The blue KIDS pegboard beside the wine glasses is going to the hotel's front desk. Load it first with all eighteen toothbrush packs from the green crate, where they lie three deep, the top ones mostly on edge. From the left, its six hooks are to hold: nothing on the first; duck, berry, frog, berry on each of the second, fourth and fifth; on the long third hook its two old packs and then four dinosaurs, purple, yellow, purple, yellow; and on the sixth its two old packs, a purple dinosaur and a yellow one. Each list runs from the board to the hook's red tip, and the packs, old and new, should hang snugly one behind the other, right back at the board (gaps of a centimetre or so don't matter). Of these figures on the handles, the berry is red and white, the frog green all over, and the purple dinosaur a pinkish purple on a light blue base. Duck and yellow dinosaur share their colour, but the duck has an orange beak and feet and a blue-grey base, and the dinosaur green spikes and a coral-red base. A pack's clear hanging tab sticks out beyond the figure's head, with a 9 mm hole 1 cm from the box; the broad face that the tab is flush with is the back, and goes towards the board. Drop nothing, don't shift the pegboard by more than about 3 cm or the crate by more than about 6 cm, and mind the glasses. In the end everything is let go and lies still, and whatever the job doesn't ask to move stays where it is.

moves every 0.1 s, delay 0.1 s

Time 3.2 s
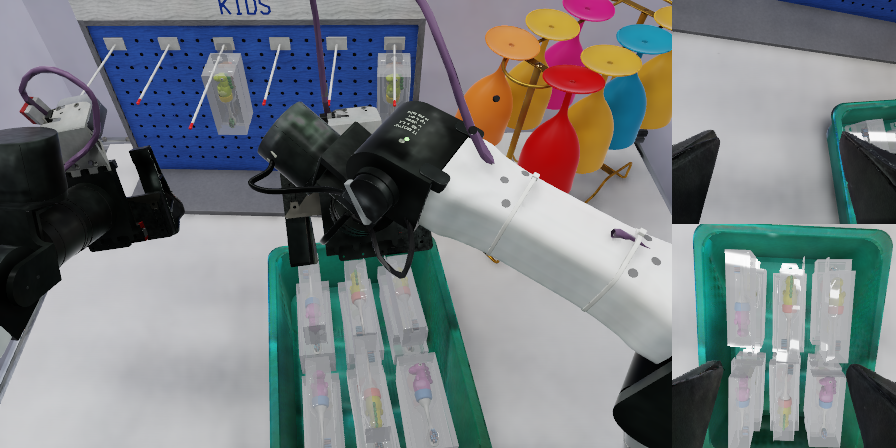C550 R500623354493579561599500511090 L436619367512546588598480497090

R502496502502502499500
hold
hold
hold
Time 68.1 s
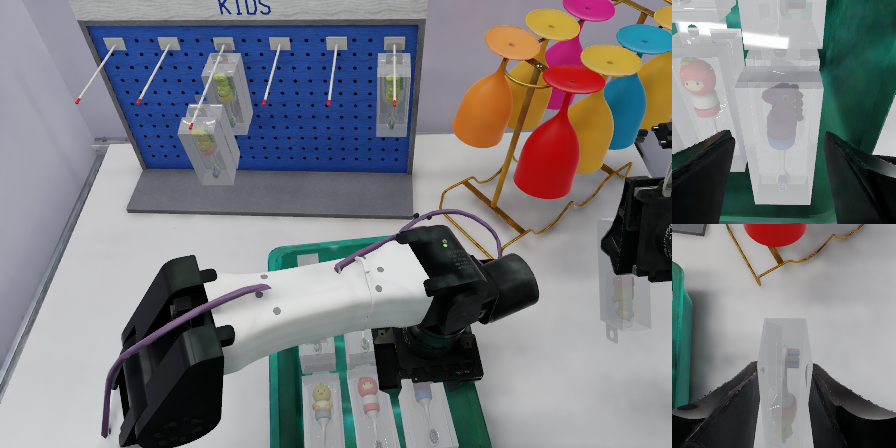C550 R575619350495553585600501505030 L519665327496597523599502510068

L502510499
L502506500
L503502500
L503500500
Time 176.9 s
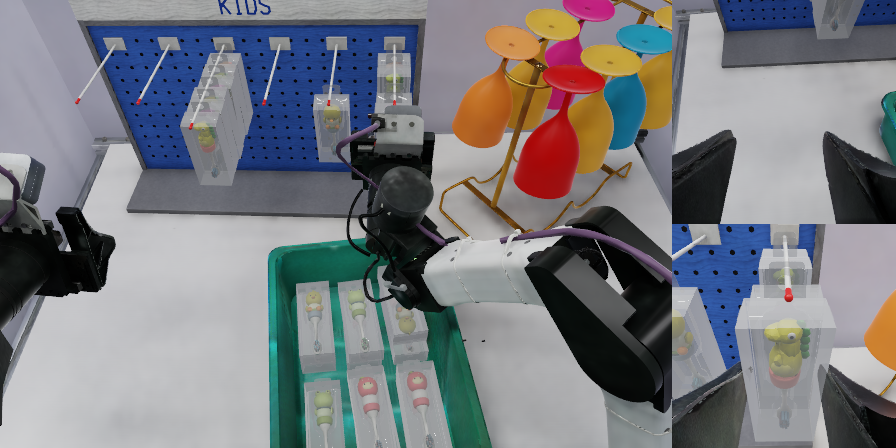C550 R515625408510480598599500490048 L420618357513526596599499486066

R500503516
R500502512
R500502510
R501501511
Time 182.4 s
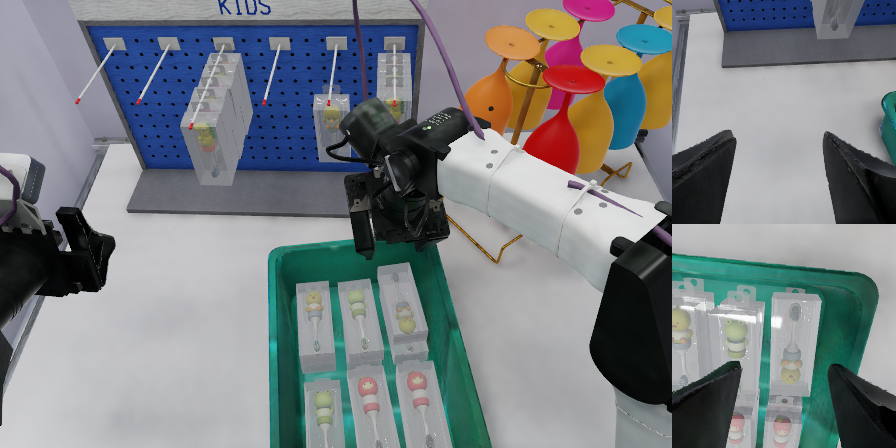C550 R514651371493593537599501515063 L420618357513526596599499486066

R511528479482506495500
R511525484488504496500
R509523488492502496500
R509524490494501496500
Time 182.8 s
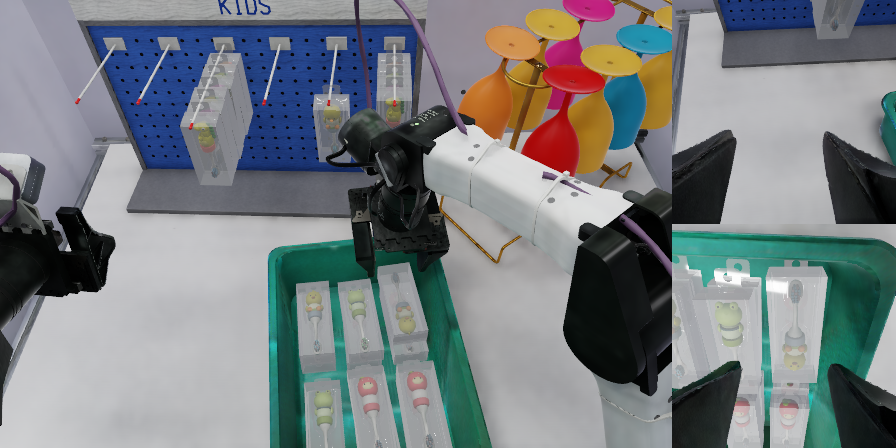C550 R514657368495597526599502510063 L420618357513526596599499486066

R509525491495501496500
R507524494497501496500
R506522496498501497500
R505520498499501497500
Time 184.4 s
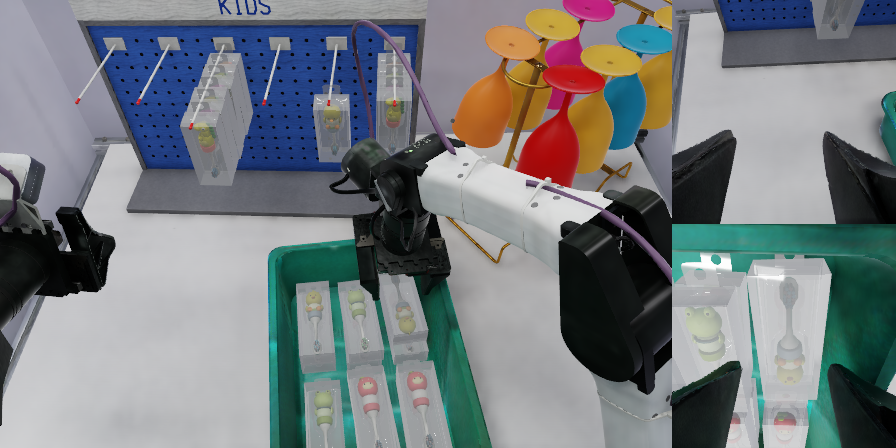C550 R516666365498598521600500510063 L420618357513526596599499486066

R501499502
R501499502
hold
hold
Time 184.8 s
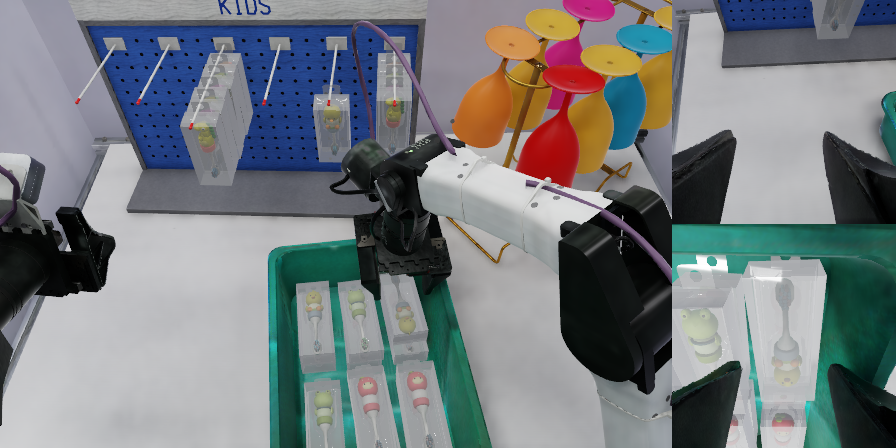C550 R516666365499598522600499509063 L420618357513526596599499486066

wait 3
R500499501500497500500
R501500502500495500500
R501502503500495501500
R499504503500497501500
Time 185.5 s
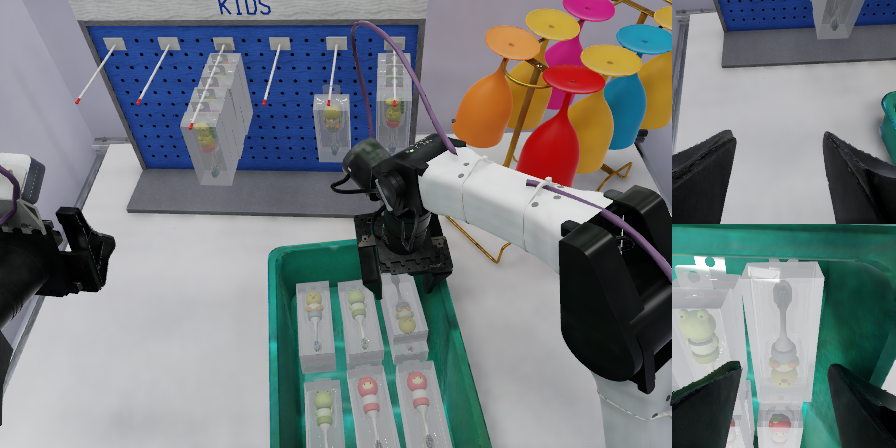C550 R517666366499597523599498512063 L420618357513526596599499486066

R498509501
R498514499
R498518497
R499518497
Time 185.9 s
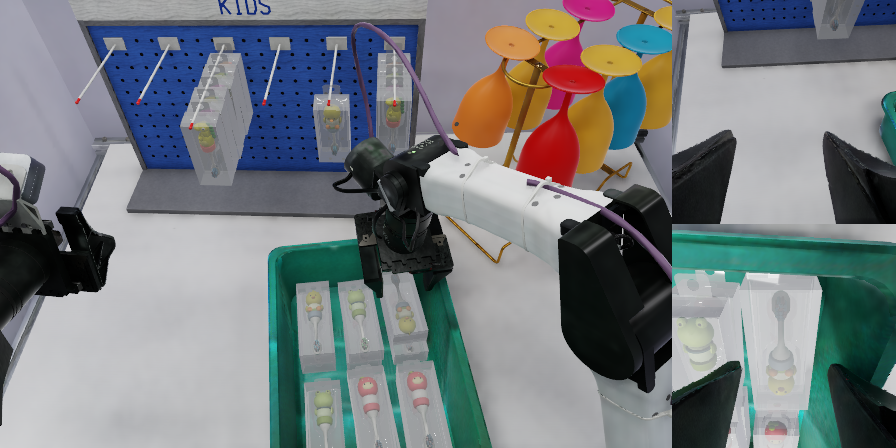C550 R517669367499597523599498513063 L420618357513526596599499486066

R498516498
R498513498
R498512498
R498513497
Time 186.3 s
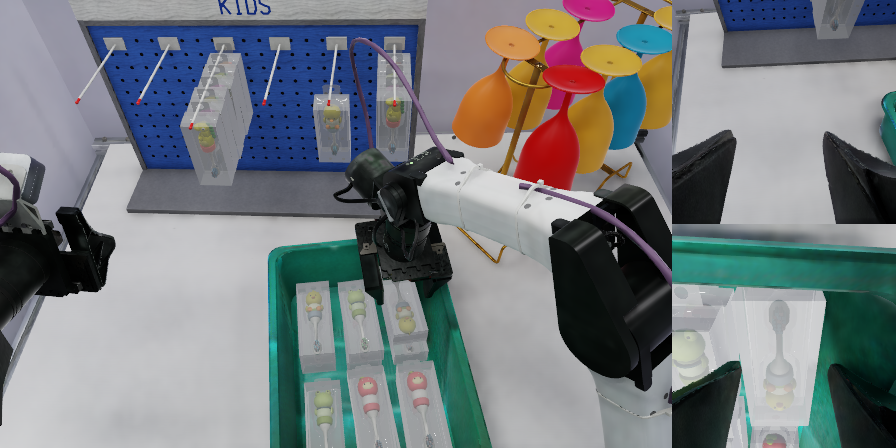C550 R517672367498597523599499513063 L420618357513526596599499486066

R499512497
R499509497
R499506497
R498504497
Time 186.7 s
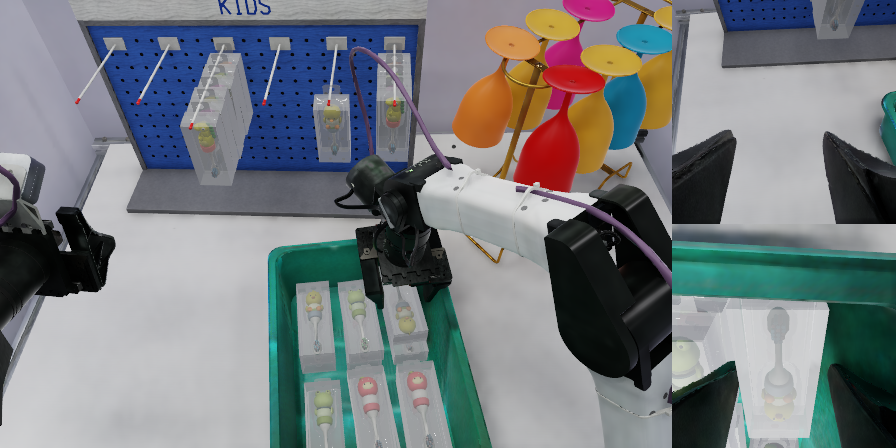C550 R517674367498597523599499513063 L420618357513526596599499486066

R499503497
R499503496
R499503496
R499502497
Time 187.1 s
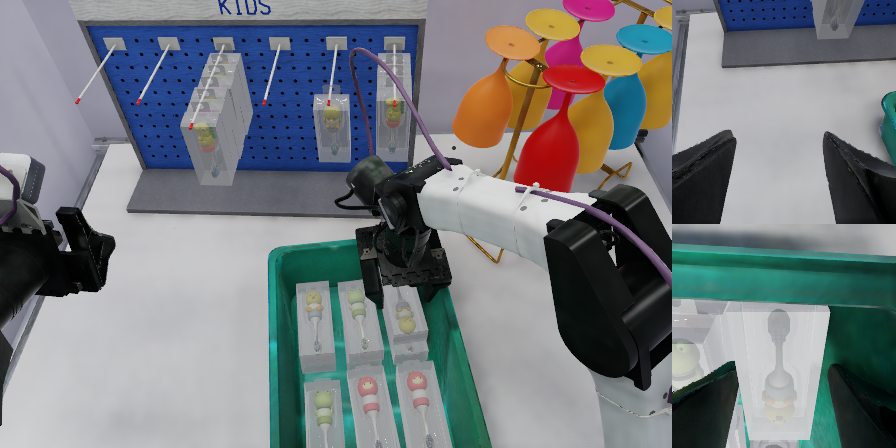C550 R517674367498597523599499513063 L420618357513526596599499486066

R498501498
R498501498
hold
hold
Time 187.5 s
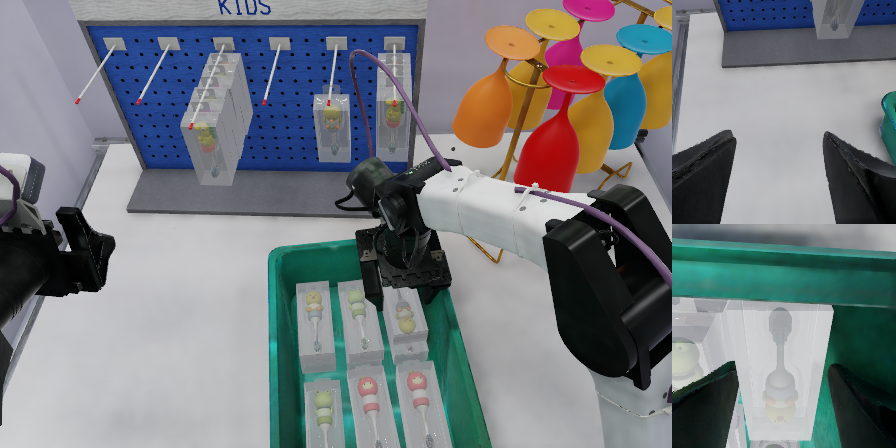C550 R517675366498598522599499513063 L420618357513526596599499486066

hold
hold
R500500500500500500472 L513508502493499500500
R500500500500500500472 L526515503487498500500
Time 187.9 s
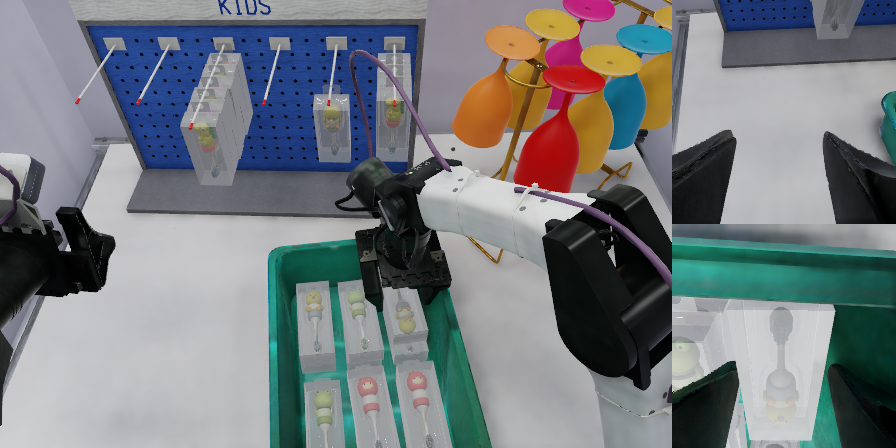C550 R517675366497598522599500513052 L422618357514527595599500486066

R500500500500500500479 L530517503485498500500
R500500500500500499487 L528524503481493500500
R500500500500500500487 L522530502478488500500
R500500500500500500487 L518527501480488501500
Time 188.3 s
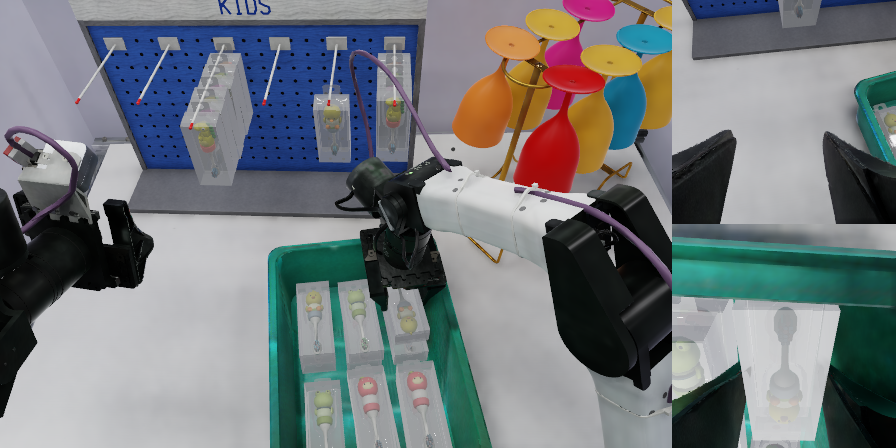C550 R517675366497598522599500513048 L433622358517539590598499482066

R501492498499500499490 L521526501480489501500
R503484497498500498490 L520527501479487501500
R503481496498500498490 L518521499483488501500
R502471498 L525522499482490500500
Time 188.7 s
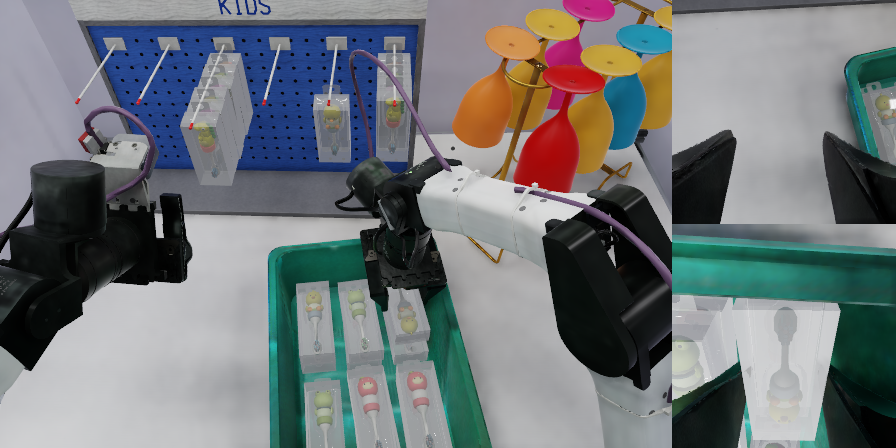C550 R518674365499598520599499513048 L444629360513557581599497486066

R501465500 L524525498481489501500
R501465500500499499490 L522522499482490501500
R504460501501497500490 L526524499481491501500
R509458499501495500490 L526525497480491501500
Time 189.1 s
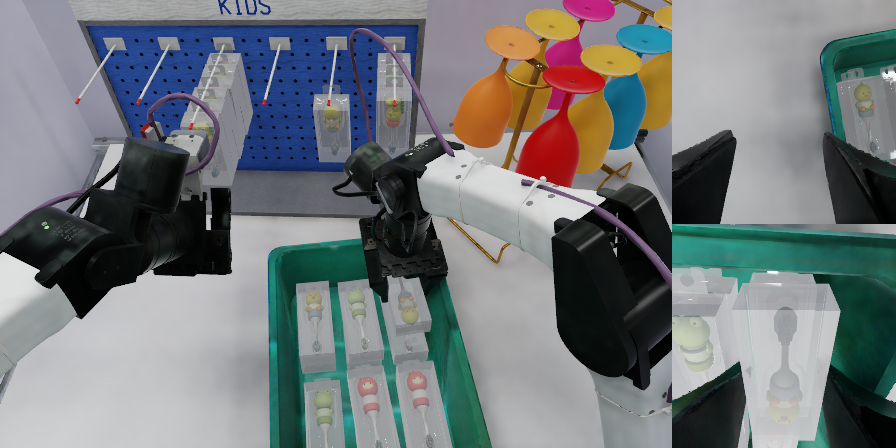C550 R517667366498598520599499514048 L453635362508570571600497492066

R510460499501495500490 L523521496482492501500
R521458498503493500490 L526523495481492502500
R532456497506490501490 L527525494479492502500
R534457496506490501490 L524522494481493502500
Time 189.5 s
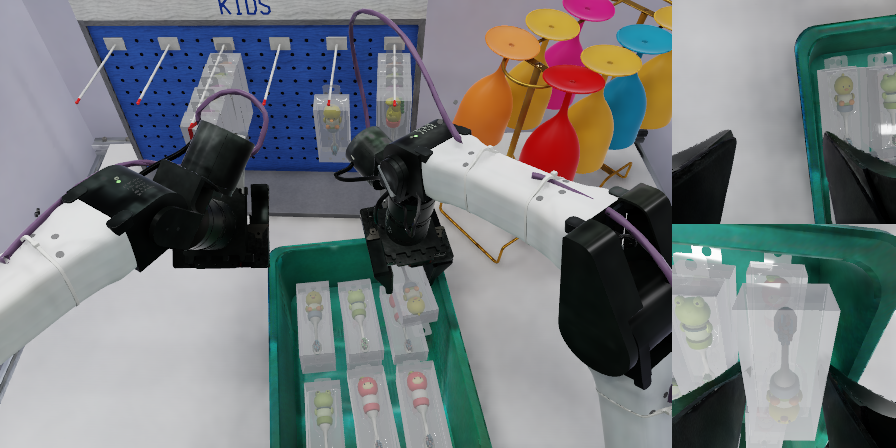C550 R520661366499598520598497519048 L464640363505581558600496497066

R541461492507487501490 L525523493481494502500
R543468491506484500490 L524524489480494502500
R545477488505482499490 L527522489479495502500
R545480490505480499490 L528524490479495502500
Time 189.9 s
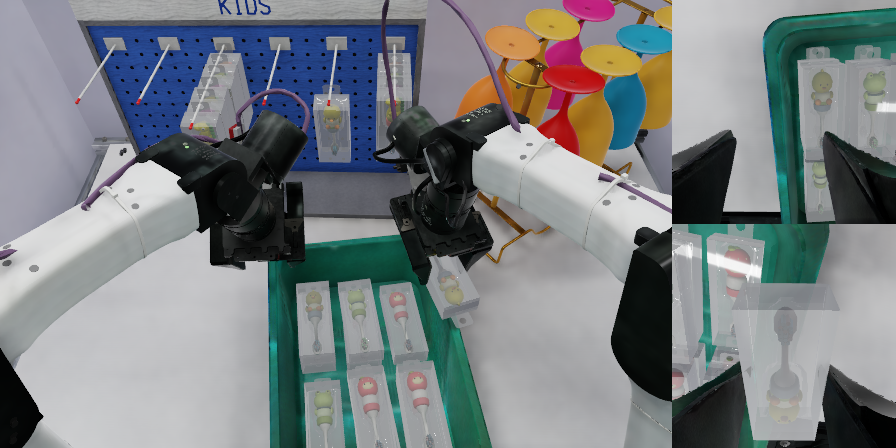C550 R535653363497597523595496532048 L475646366501590544600497503066

R545482492506479500490 L526527488478495502500
R539485493507479500490 L521525486480496502500
R538491492507478500490 L515526485483496502500
R537497492506477500490 L509528483486497502500
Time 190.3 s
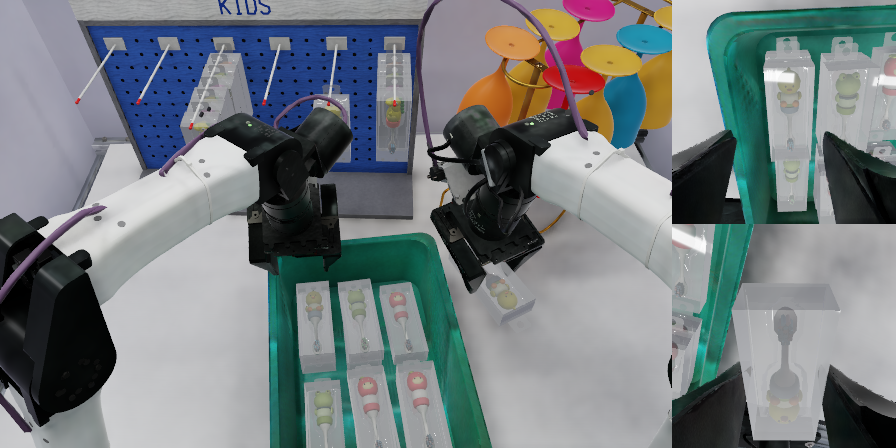C550 R547652359495597523589494545048 L482652367500595532600498506066

R533500493506478501490 L504526483488498503500
R534504494505478501490 L501528485491499503500
R532508494504478502490 L499532487493499503500
R530511494504478502490 L498533487494499503500
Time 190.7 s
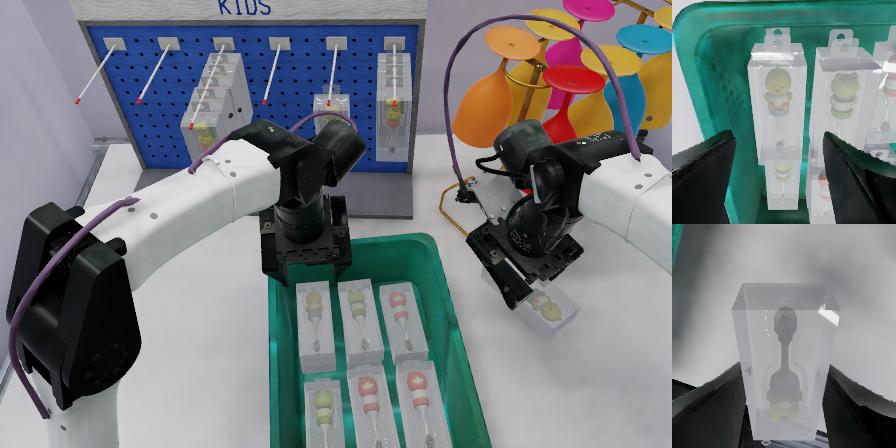C550 R559656354492597521580494560048 L484658366499596526600499507066

R531514493502478503490 L497529487495500503500
R530515493502477503490 L497522488495500502500
R530516493501477504490 L498515489496500502500
R529519493501478504490 L497513489496500502500
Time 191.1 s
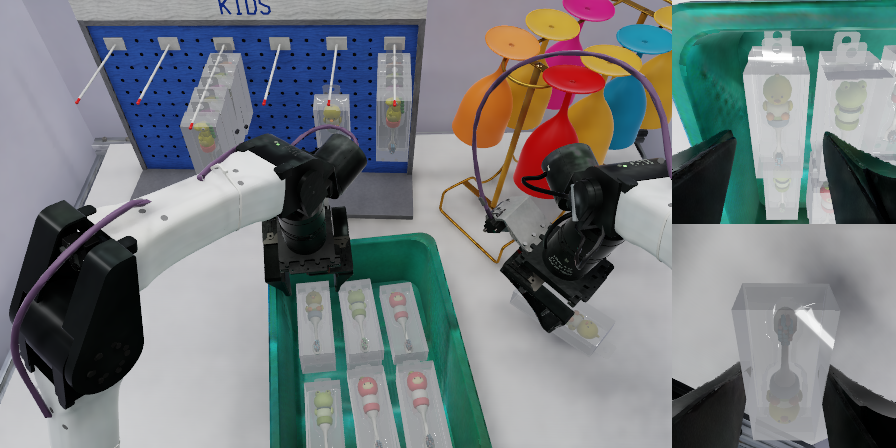C550 R570663350487598515569498572048 L484662365499597526600498508066

R527521494501479504490 L496512488495500503500
R521518496501481504490 L495512487495500503500
R513520499502485504490 L495510488495500503500
R506521502502488504490 L496508490496500503500
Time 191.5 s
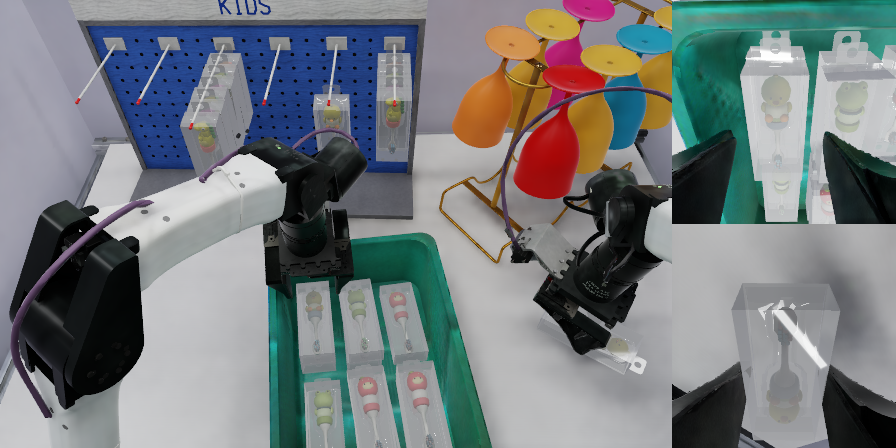C550 R579671346483598511557501582048 L484664364498597524600500508066

R502523502501491503490 L497504494497500502500
R500515503502494503490 L497502496
R499512504503497503490 L497501497
R499509504503498503490 L497501498
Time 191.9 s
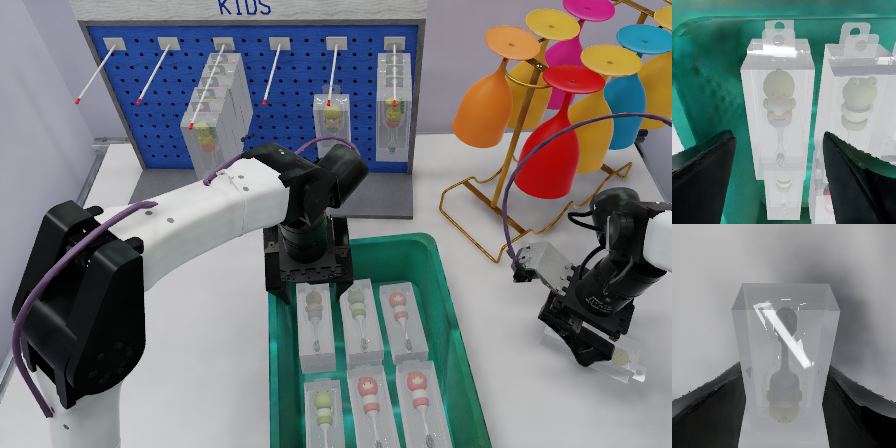C550 R580677346481598509553502585048 L483665363497597522600501508066

R498510503502499503490
R498509503
R498507502
R498506502
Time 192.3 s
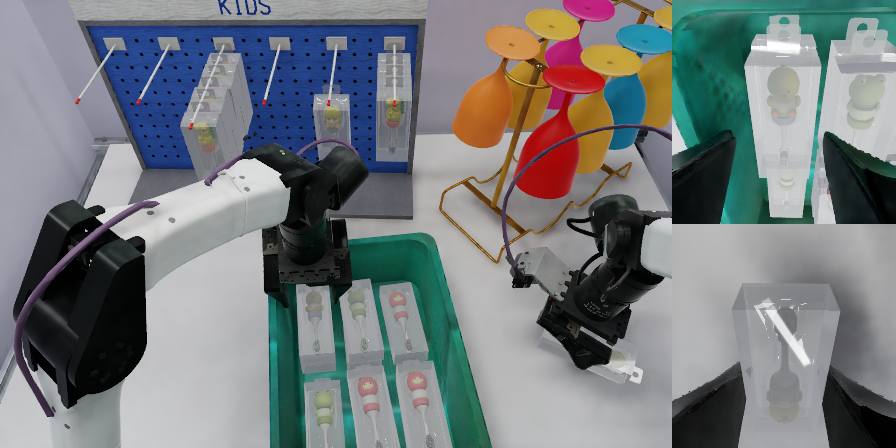C550 R580680346481598510552502585048 L483665362496598521600502508066

R498506501 L501499501
R498508501 L500499501
R498506500 L500499502
R497503501
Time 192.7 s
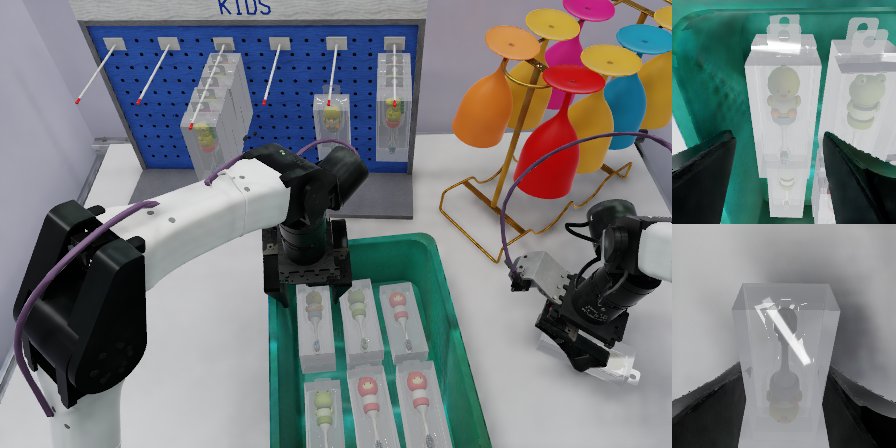C550 R580682346481598510552502585048 L483665362496598521600502508066

R497500501 L501499502
R498499501 L501499501
R498499500
R497499500
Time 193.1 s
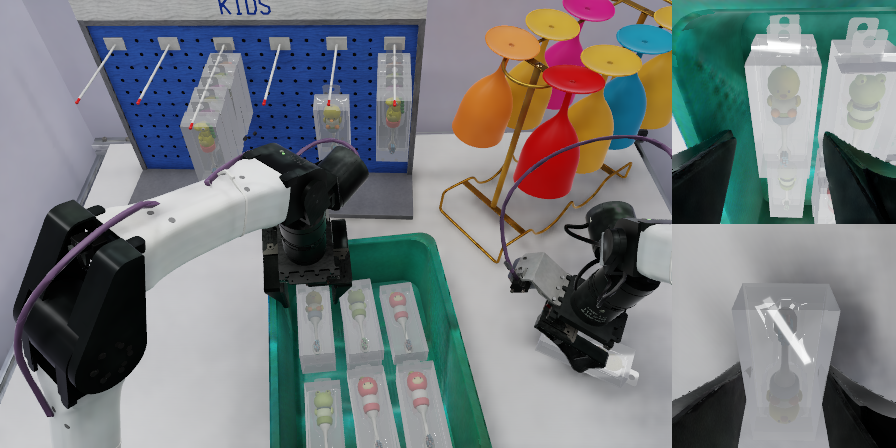C550 R580682347481598510552501585048 L483665362496598521600502508066

R498499499
R498499499
hold
hold
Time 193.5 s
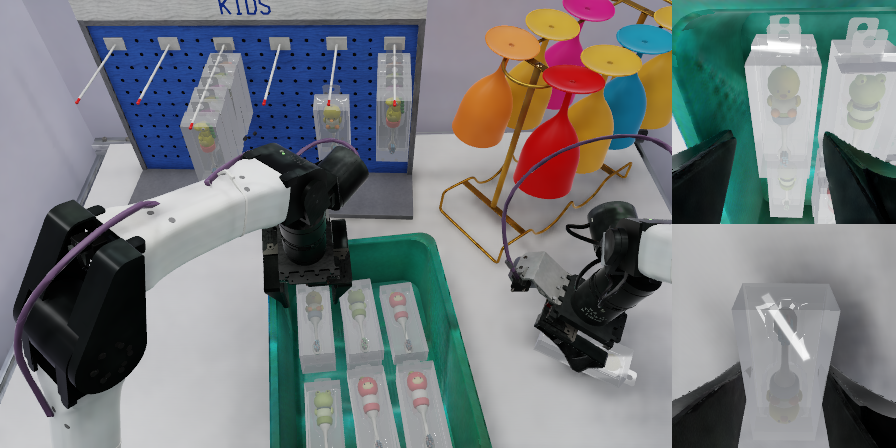C550 R580682347479597511552502586048 L483665362496598521600502508066

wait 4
L501499502
L502500502501501499500
L503504502
L503508503
L503513503
L501518501
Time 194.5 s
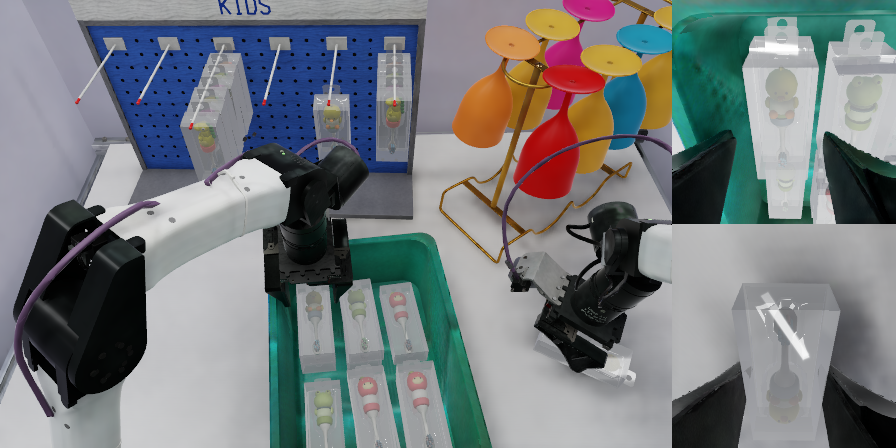C550 R579682347479597511552502586048 L484666363498597523600501508066

L500521499
L498522497
L499519498
L499517498
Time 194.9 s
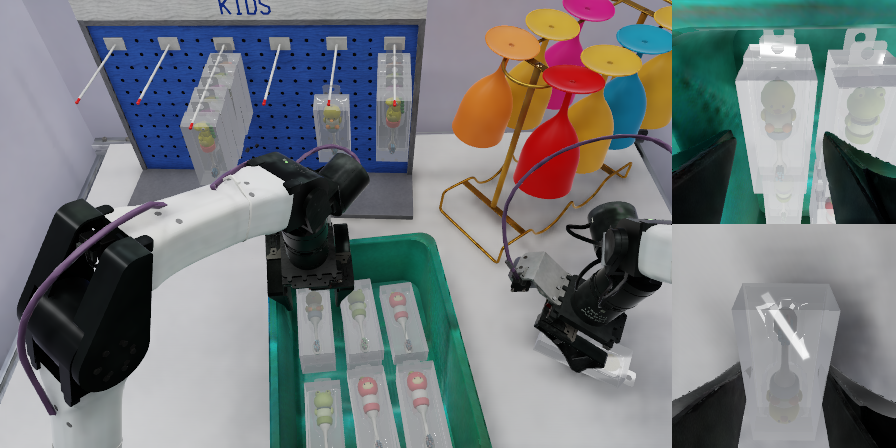C550 R579682347479597511552502586048 L484670363498597522600501508066

L499517498
L498517497
L498516497
L498513497
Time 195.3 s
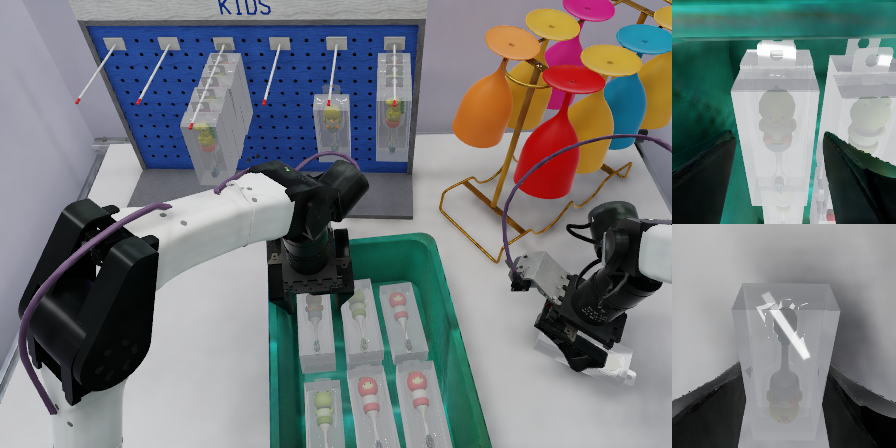C550 R579682347479597511552502586048 L484673363498597523600500508066

L498510498
L498508497
L498508496
L497508496
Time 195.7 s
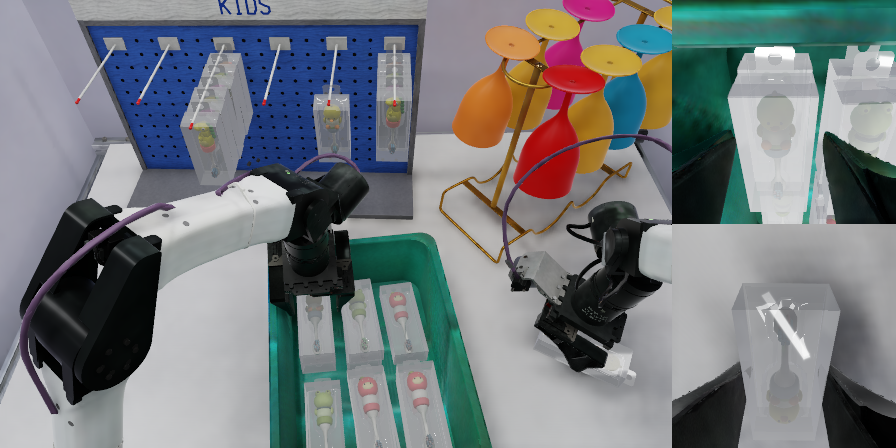C550 R579682347479597511552502586048 L484673363498597523600500507066

L497508496
L497507496
L499504498
hold
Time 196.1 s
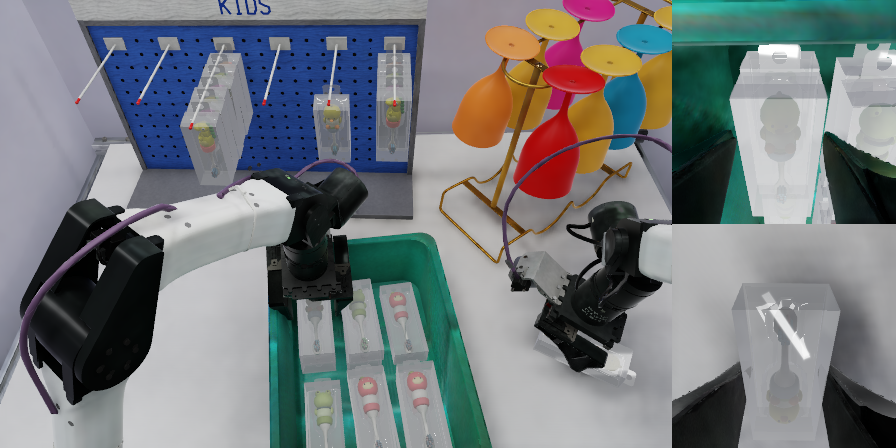C550 R579682347479597511552502586048 L483675362497598522600501507066

hold
hold
hold
hold
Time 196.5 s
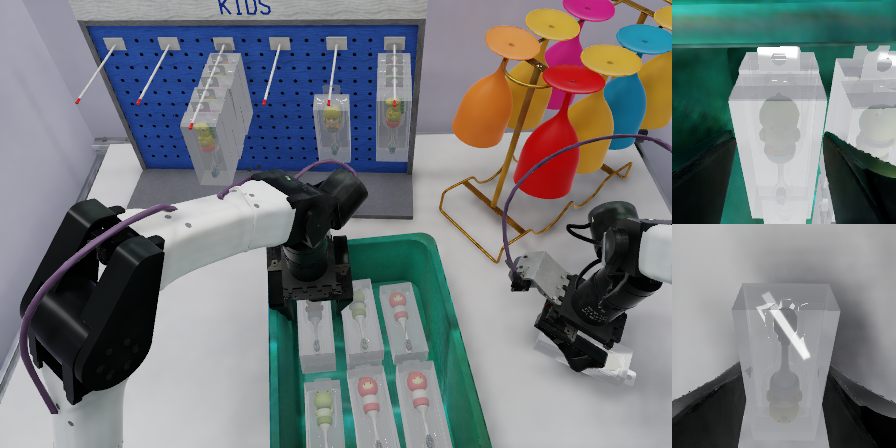C550 R579682347479597511552502586048 L484675363498597522600501507066

R500500500500500499524 L499500500500500501469
R500500500500500499524 L500500500500500501469
R500501500500500499521 L500500500500500501477
L500500500500500501488
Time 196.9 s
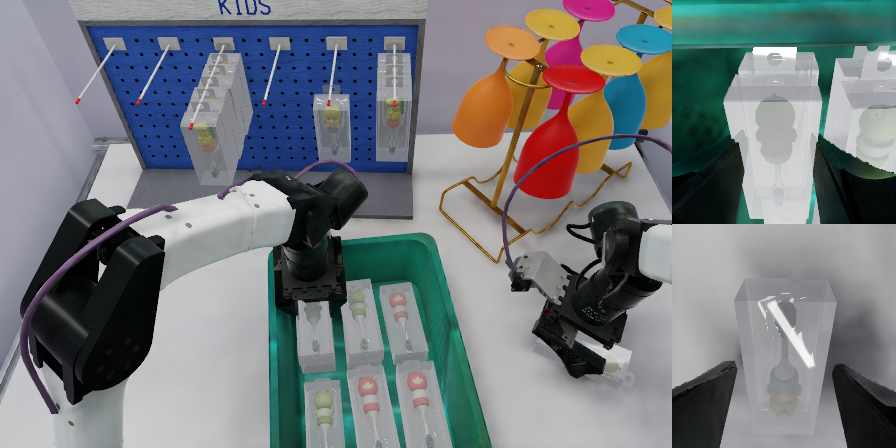C550 R580682347479597511552501586071 L484675363498597522600501507048

L500500499500500501489
L500500499500500501489
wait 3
R500490497498500501500 L498490497499500501490
R499481494497500501500 L496480494498500502490
R500468495498501501500 L496467494
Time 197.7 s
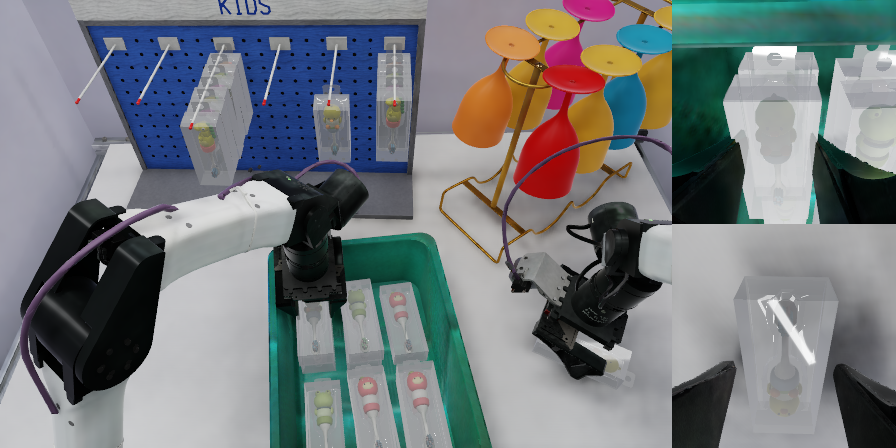C550 R580682346479597509552503585071 L483675362497598521600502507047

R499456499499502500500 L498456497
R500455504501506500500 L497446504504500498490
R500459504500510500500 L492441507508500497490
R501474500498515500500 L479443507512500496490
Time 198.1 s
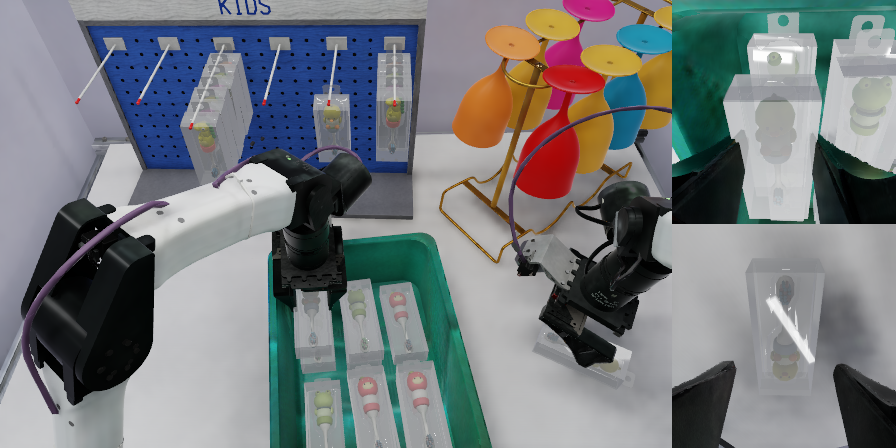C550 R580670347480597513555500584071 L484666362496598520600503506047

R501485498497518500500 L468442508517499495490
R501492499497517499500 L465447510518498495490
R501493500498518499500 L457456512520497495490
R502493502499520499500 L457465516522497496490
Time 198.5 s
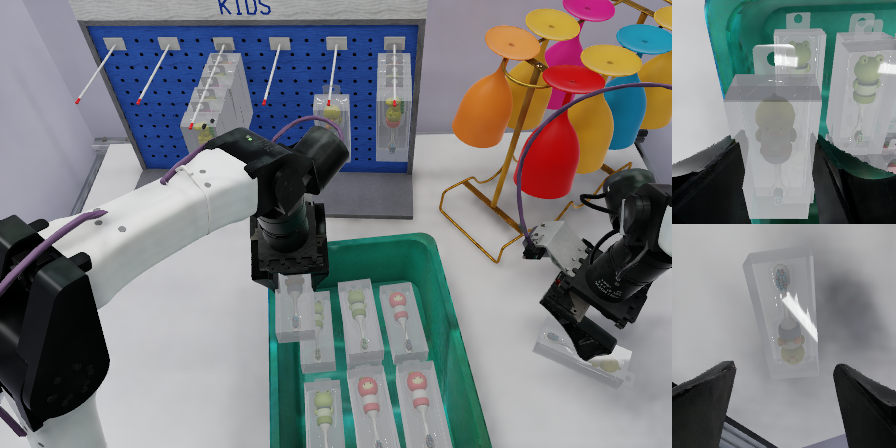C550 R580668346483598512567502575071 L476652362500595531600498507047

R502493503499520499500 L459472517521498496490
R502493504500521499500 L459469521524498496490
R502493505500522499500 L459465525528498494490
R502493506501521499500 L463468524526498495490
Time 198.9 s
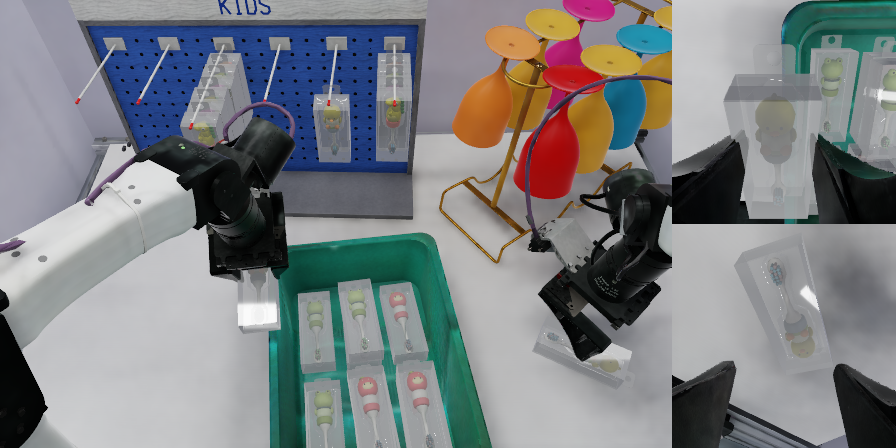C550 R580668345486598512579504561071 L464648364501590544600495508047

R502493506501522499500 L461469525528498495490
R502493506501524499500 L461469528530499496490
R502493507502521499500 L468475525526499497490
R503493508503523499500 L466474526529499497490
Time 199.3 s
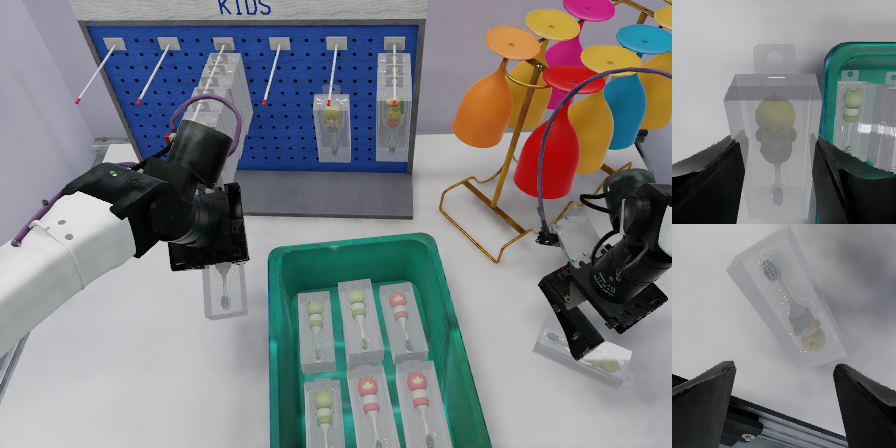C550 R580668344489599512590505544071 L451645367502580560599491510047

R503493508503525499500 L466472530532500496490
R503493509503520499500 L473476525528500496490
R503494509503522499500 L471474527530500497490
R504495509503524499500 L474472531533501497490
